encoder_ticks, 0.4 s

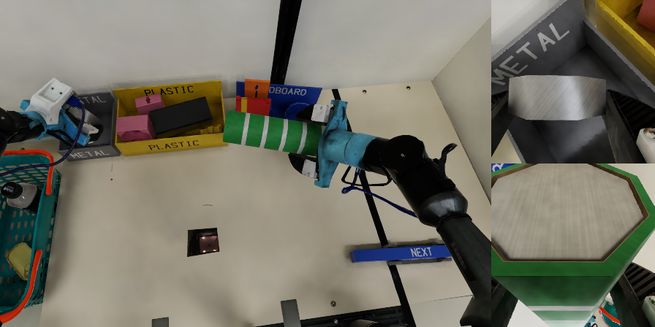R joints -4 86 -58 51 35 58, 409 -203 159, 61 41 -68, -79 26 -56, 68. L joints 9 126 -101 -29 40 69, 575 313 66, 57 -21 -79, -59 -78 -22, 74. Camera 114 -36 706, 41 -7 -91, -13 -99 2
2001,3030,1393,2629,2447,2706,68,2152,3484,903,1716,2500,2834,74

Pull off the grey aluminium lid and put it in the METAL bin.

2001,3030,1393,2629,2447,2706,29,2152,3484,904,1716,2498,2836,92
